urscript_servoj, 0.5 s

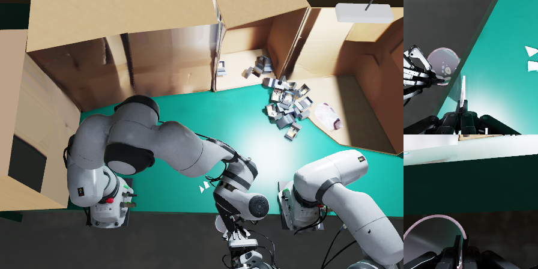R joints 22 -78 139 -125 20 122 138, -99 -132 -110, 92 11 -37, 8 -99 -10, 7. L joints -77 26 -23 -122 28 135 121, -59 -119 35, 18 11 -98, 86 47 21, 3. Camera -300 29 1284, 42 -1 -91, 2 -100 1
servoj([0.3812, -1.3531, 2.4198, -2.1866, 0.3511, 2.1351, 2.4031]) # right
rq_move(236) # right
servoj([-1.3421, 0.4570, -0.3995, -2.1232, 0.4853, 2.3546, 2.1143]) # left
rq_move(247) # left

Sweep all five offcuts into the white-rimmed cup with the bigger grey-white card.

rq_move(255) # right
servoj([-1.1671, 0.1550, -0.3831, -2.5073, 0.3884, 2.4770, 2.1128]) # left
rq_move(255) # left
